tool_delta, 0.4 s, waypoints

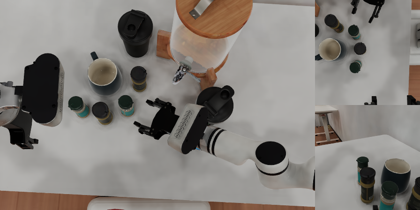R -7 760 162, -72 57 40, 48 -1 88, 56. L -224 602 108, -1 100 0, 1 0 -100, 59. Camera 865, 3 97 24, 100 -3 0

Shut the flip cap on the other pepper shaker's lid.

R497504499500499500499 L500500500500500501501
